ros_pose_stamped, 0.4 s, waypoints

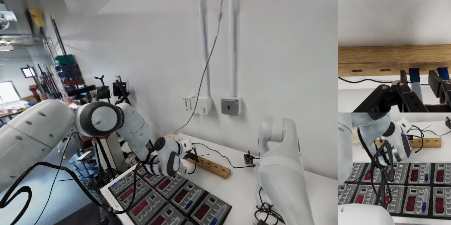R 767 157 53, 70 12 -70, -17 99 1, 37. Camera 290 -402 644, 50 80 -34, 81 -57 -16
pose: {position: {x: 0.7675, y: 0.1567, z: 0.0531}, orientation: {x: -0.076, y: 0.919, z: 0.036, w: 0.386}}
gripper: {position: 0.0366}

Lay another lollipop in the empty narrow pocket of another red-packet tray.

pose: {position: {x: 0.7736, y: 0.1576, z: 0.0507}, orientation: {x: -0.081, y: 0.917, z: 0.032, w: 0.389}}
